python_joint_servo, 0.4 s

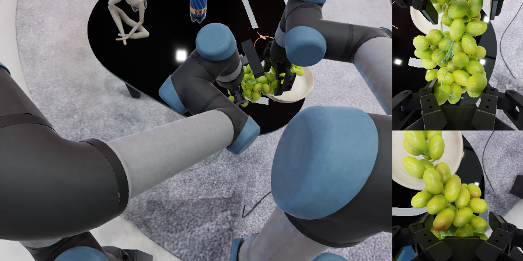R joints -189 -76 104 -110 -88 66, 529 -192 156, -13 5 -99, -96 -26 11, 85. L joints -226 -77 115 -150 -92 26, 498 -85 159, 22 -29 -93, -94 -32 -13, 55. Camera 21 37 882, 43 -1 -90, 2 -100 2
right.servo_j([-3.306, -1.335, 1.815, -1.915, -1.542, 1.146])
right.gripper.move(0.085)
left.servo_j([-3.948, -1.341, 2.009, -2.611, -1.607, 0.460])
left.gripper.move(0.055)

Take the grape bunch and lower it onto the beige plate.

right.servo_j([-3.305, -1.326, 1.823, -1.918, -1.544, 1.147])
right.gripper.move(0.045)
left.gripper.move(0.015)
